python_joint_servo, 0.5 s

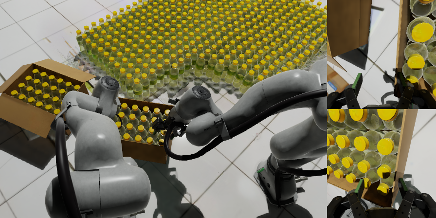R joints -2 -4 70 -143 29 163 61, 215 127 182, 7 39 -92, -26 -88 -39, 80. L joints 9 -40 -13 -170 23 135 6, 324 448 200, 12 41 -91, -33 -84 -42, 80. Camera -321 247 1191, 55 -12 -82, -19 -98 2
right.servo_j([-0.029, -0.071, 1.221, -2.497, 0.506, 2.841, 1.067])
right.gripper.move(0.080)
left.servo_j([0.155, -0.704, -0.223, -2.966, 0.400, 2.356, 0.103])
left.gripper.move(0.080)

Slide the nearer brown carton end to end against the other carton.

right.servo_j([-0.067, -0.077, 1.261, -2.497, 0.545, 2.843, 1.030])
left.servo_j([0.144, -0.717, -0.229, -2.972, 0.389, 2.346, 0.098])
